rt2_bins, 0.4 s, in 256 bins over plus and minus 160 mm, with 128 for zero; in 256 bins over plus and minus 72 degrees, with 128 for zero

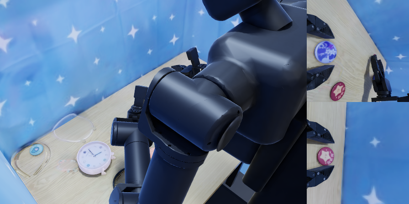R 501 -307 17, 91 5 -40, 5 -100 0, 59. L 396 -54 14, 43 -72 -55, -86 -51 0, 70. Camera -144 467 831, 49 -50 -72, -71 -71 1

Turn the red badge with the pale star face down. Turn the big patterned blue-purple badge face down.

0 128 129 135 128 128 128 155 128 128 135 128 128 128 136
